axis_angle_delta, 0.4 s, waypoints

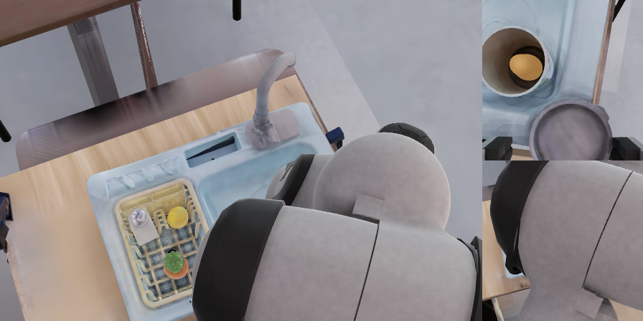R 284 -262 102, -1 1 -100, 16 -99 -1, 76. Camera 18 50 1107, 40 -16 -90, -38 -93 0

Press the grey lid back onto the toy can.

position: 0.4 -0.6 -0.6; rotation: -0.48 -0.68 0.55 1.1; gripper: 7.8
